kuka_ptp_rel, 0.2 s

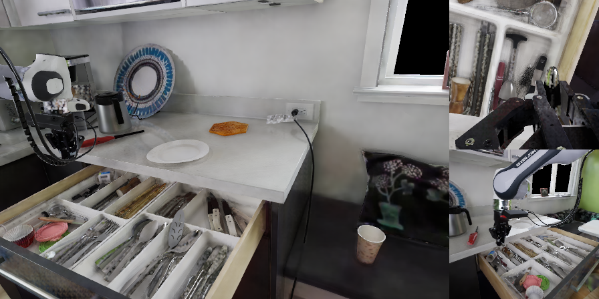R joints 37 11 0 -117 8 129 5, 453 371 32, -7 10 -99, -43 89 12, 21. Camera 100 -607 402, 73 56 -39, 59 -80 -6

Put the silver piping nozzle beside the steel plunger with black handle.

PTP_REL {A1 0.05, A2 0.04, A3 -0.03, A4 -0.06, A5 0.01, A6 0.16, A7 0.03}
GRIP(0.1)
